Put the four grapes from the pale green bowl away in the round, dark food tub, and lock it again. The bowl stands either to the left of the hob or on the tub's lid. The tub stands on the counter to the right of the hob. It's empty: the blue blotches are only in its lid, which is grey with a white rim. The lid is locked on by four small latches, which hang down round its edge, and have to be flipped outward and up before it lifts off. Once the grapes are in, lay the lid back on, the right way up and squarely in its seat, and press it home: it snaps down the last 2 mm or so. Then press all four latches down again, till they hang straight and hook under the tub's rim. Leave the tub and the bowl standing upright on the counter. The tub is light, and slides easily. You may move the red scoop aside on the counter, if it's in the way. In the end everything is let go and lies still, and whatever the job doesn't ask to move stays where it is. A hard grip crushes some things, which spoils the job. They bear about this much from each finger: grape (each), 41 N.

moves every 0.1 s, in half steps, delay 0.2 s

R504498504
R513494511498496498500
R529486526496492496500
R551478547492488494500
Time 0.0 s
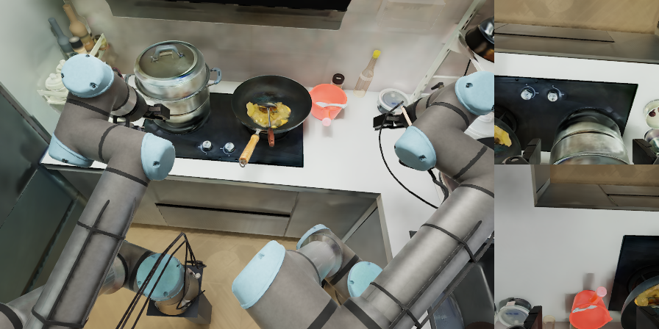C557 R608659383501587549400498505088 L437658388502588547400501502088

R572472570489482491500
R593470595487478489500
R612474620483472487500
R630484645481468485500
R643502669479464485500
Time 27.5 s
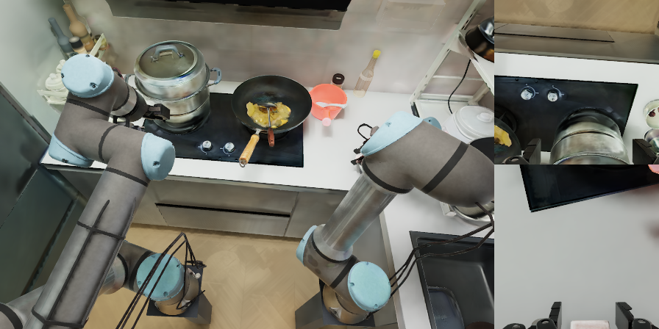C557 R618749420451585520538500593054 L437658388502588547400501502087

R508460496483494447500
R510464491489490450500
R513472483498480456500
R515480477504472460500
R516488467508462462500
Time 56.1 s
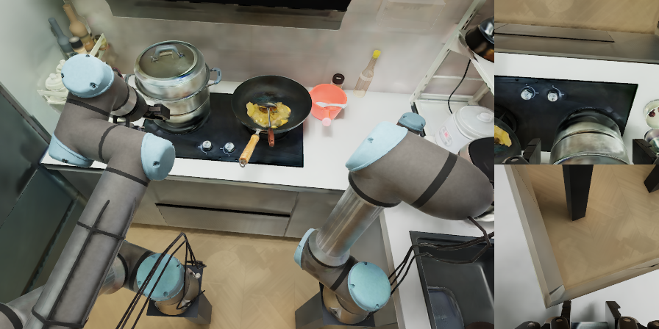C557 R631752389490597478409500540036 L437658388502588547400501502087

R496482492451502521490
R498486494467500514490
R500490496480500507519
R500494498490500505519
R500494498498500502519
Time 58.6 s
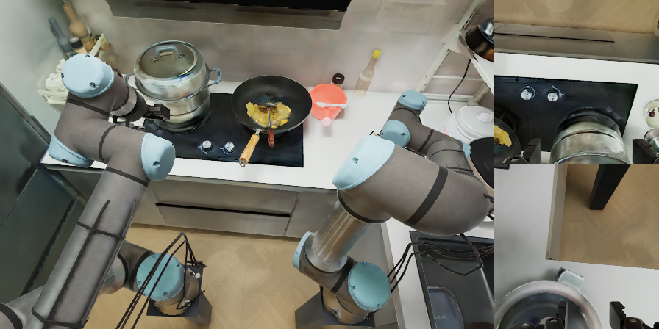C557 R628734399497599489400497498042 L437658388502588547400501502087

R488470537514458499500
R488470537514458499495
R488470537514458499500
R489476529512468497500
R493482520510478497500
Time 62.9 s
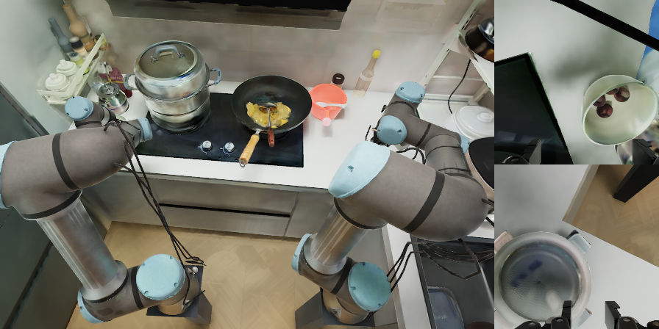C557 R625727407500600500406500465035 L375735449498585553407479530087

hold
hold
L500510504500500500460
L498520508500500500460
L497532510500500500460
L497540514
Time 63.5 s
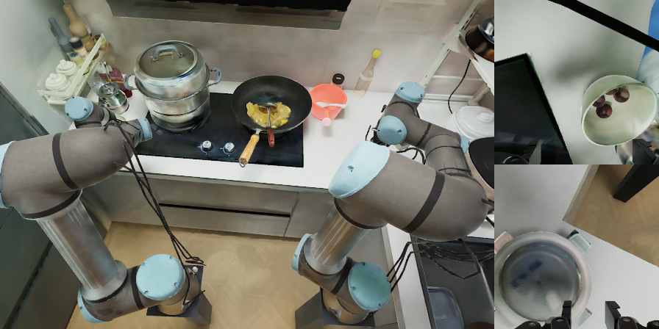C557 R625727407500600500406500465035 L374735449498585553407479530087

L495544514500500500460
L495546514500500500468
L495546514500500500483
L495542514500500500487
L495542516500500500489
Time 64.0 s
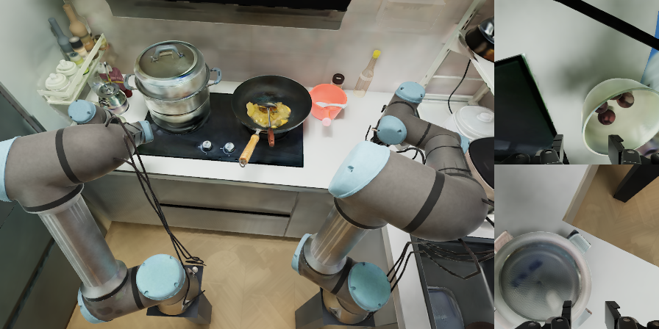C557 R625727407500600500406500465035 L374741451498585553407479530046

L497540518
L497540520
L497540522
L499532518
L501530518
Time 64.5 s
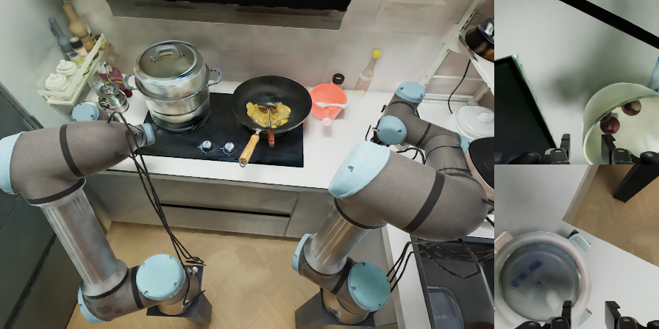C557 R625727407500600500406500465035 L373747454498585553407479530034

L501526516
L501520512
L500514508
L500508504500500500466
L500504502500500500466
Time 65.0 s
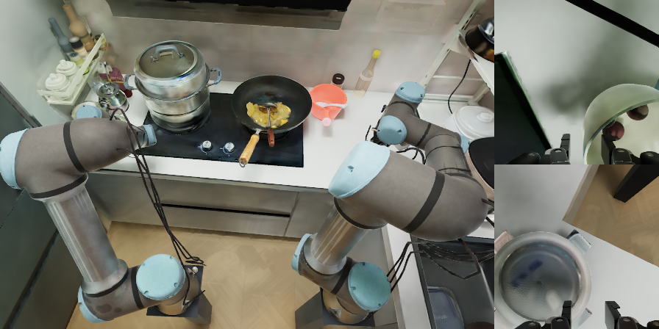C557 R625727407500600500406500465035 L373751456498585553407479530034

L500502502500500500466
hold
L502500500500500500473
L502500500500500500488
L502488498500500500494
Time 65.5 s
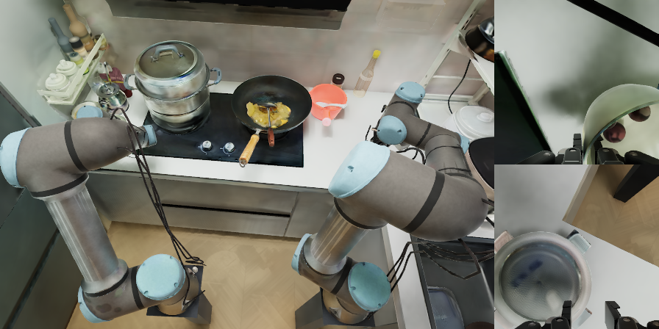C557 R625727407500600500406500465035 L373752457498585553407479529009

L500476496500500500495
L500470492500500500495
L499464488
L499462482
L499462476
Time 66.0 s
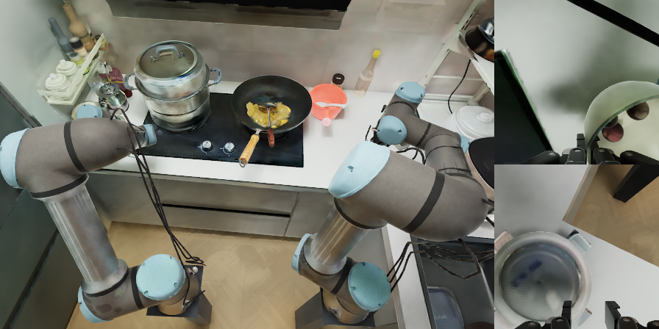C557 R625727407500600500406500465035 L373751456498585553407479530006

L497462474
L497470478
L497478484
L497486490
L498492494
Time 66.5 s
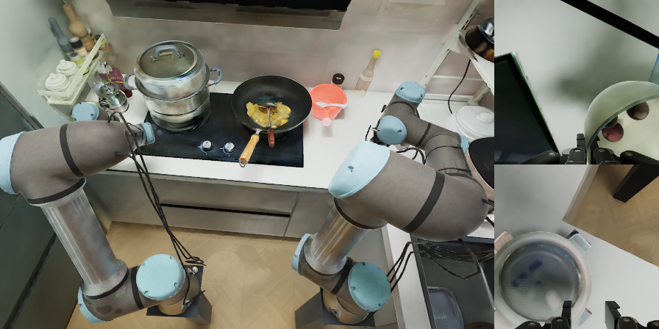C557 R625727407500600500406500465035 L373746454498585553407479530006

L498494496
L498496496
hold
hold
hold
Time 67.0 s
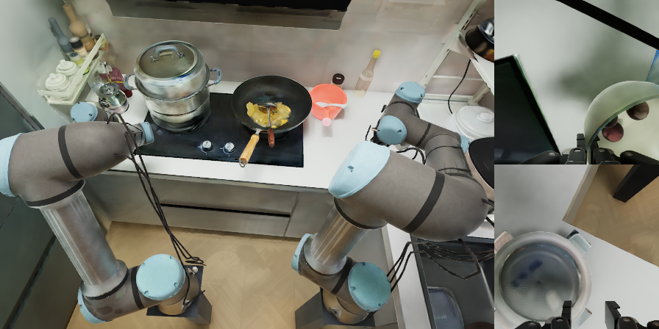C557 R625727407500600500406500465035 L373744453498585553407479530006

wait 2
L506494502
L524476499
L550446495
L584412490498502500495
L617378478498504498495
L646348460498506498495
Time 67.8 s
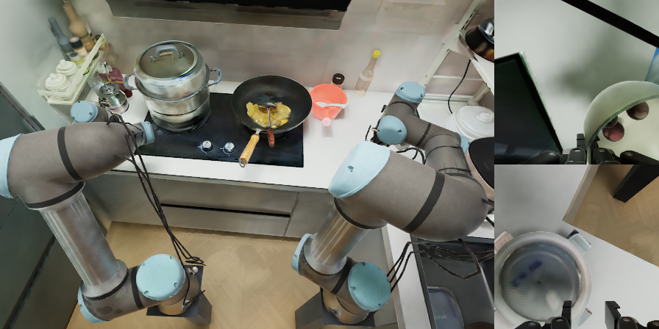C557 R625727407500600500406500465035 L375741452498585553407479530006

L671328437498508500495
L637362445498506500495
L648356422498508500495
L657352398498508500495
L671344365498508500495
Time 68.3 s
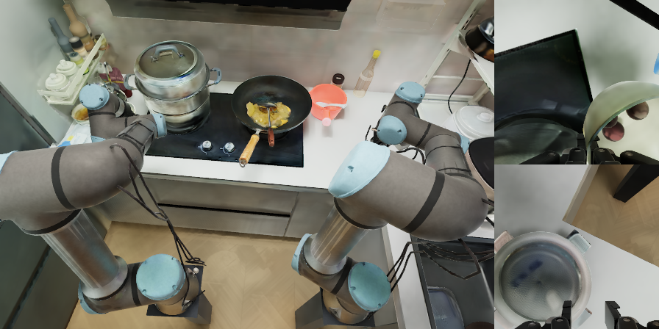C557 R625727407500600500406500465035 L396720446499585552408480532005

L636378387498506500495
L635382363498508500495
L628392341500508500495
L624396315500510500495
L615408294500510500495
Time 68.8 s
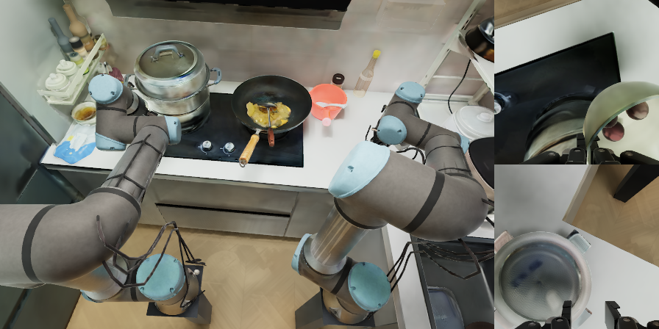C557 R625727407500600500406500465035 L418699429501586551409480536005

L597428287502510500495
L575452290502510500495
L554474303502510500495
L535492324502508500495
L520506347502508500495
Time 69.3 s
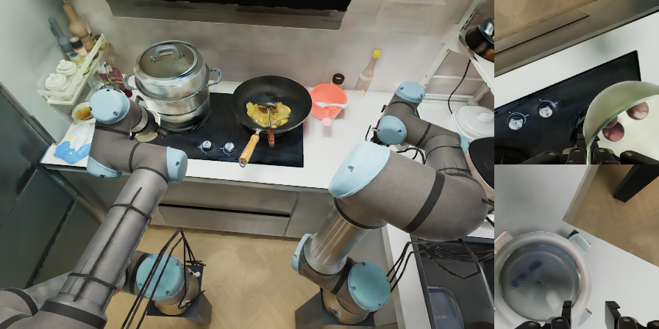C557 R625727407500600500406500465035 L435685400504586552411480541005

L509514373502506500495
L503518402
L500516432
L500512458
L499508478
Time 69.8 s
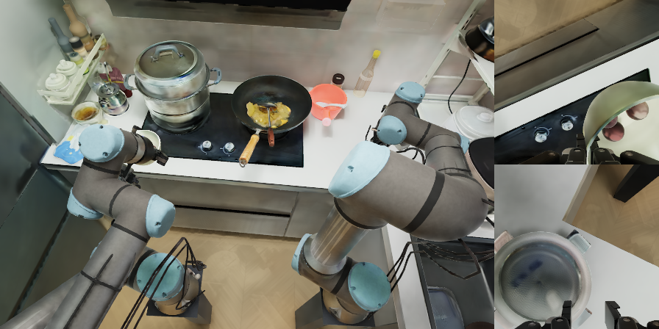C557 R625727407500600500406500465035 L438685377506585552412479544005

L499504488
L500502494
hold
hold
hold
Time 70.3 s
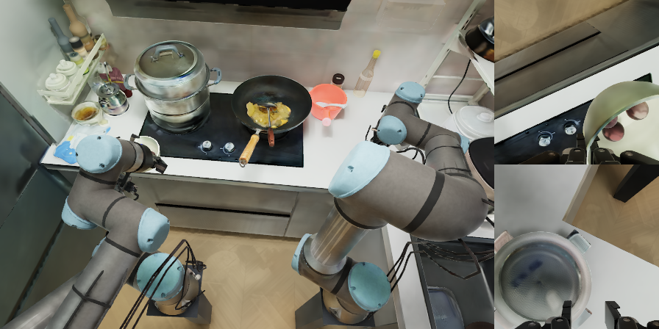C557 R625727407500600500406500465035 L438686373507585553413479544005

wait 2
L504498506500502500495
L517492517500506500495
L538482536500510500495
L565468559500516500495
L597458583500522500495
